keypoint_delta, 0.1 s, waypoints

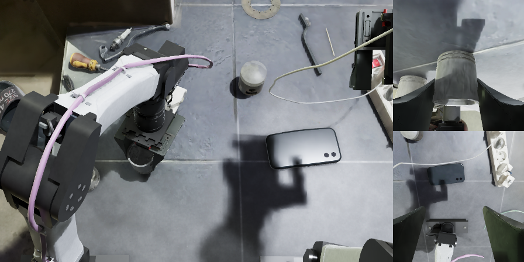R 271 531 271, 0 89 45, 100 0 -1, 87. L -113 805 233, -8 98 -20, 92 0 -40, 57. Camera 848, 0 94 34, 100 0 0

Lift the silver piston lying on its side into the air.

L503479508506502525529507515
